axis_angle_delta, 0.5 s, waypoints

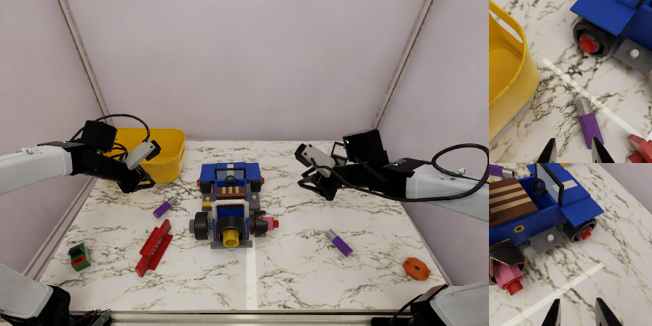R 319 -170 178, 51 62 -59, 84 -51 19, 26. L 356 283 136, 47 -44 -76, -74 -67 -7, 30. Camera -161 -1 647, 76 0 -65, 0 -100 1

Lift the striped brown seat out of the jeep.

right position: -2.1 6.9 0.5; rotation: -0.17 0.35 0.92 18.7; gripper: 2.6
left position: -1.6 -5.1 -0.1; rotation: -0.17 0.36 -0.92 20.4; gripper: 3.0
